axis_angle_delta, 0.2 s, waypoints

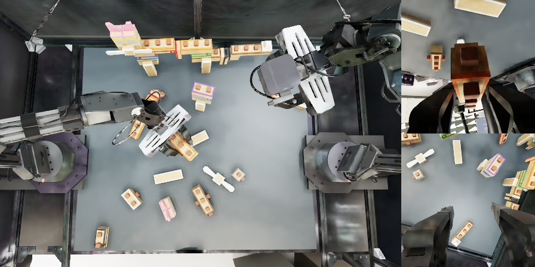R 145 -150 374, -7 39 -92, 92 39 9, 48. L 37 33 165, -33 -43 -84, 72 -69 7, 31. Camera 0 0 850, 11 -2 -99, 0 -100 2

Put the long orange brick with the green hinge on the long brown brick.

right position: 0.0 0.0 0.0; rotation: -0.10 -0.06 0.99 0.1; gripper: 4.9
left position: -3.6 -2.0 -0.3; rotation: 0.13 0.13 -0.98 4.1; gripper: 0.0
